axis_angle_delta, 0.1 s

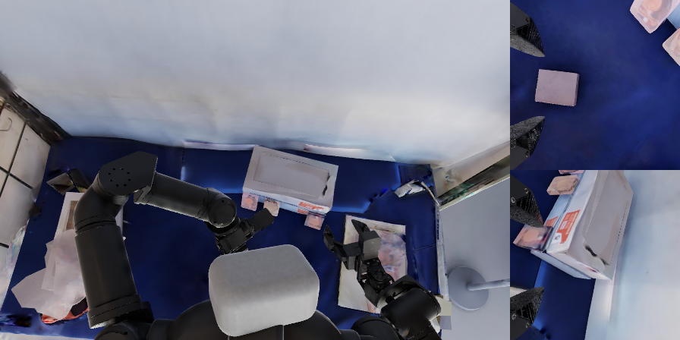R 347 -251 150, 79 22 -57, 26 -97 -1, 78. L 248 78 77, -3 4 -100, -78 -63 0, 77. Camera 66 7 1240, 38 1 -93, 5 -100 1

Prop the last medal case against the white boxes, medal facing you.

right position: 0.0 0.0 0.0; rotation: 0.34 -0.70 -0.63 0.1; gripper: 7.8
left position: -0.4 0.4 -0.6; rotation: 0.61 0.53 -0.59 3.5; gripper: 7.8
